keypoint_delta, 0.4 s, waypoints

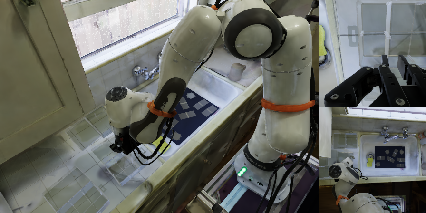R -147 781 481, -3 100 3, -73 -1 -69, 22. Camera 868, 0 73 69, 100 0 0

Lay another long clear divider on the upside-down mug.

R605512635513499537498499450
